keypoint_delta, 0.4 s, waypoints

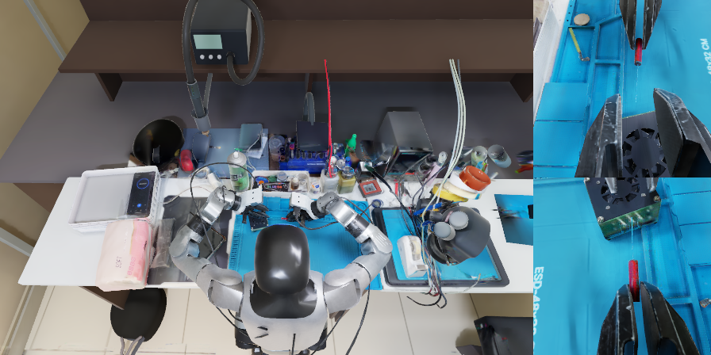R 61 933 480, -75 66 4, 11 6 99, 6. L -16 910 489, 82 57 -1, -1 0 -100, 19. Camera 982, -1 82 57, 100 2 0

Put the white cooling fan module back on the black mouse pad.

R499497501499498507498497496 L500500500500500505500500496
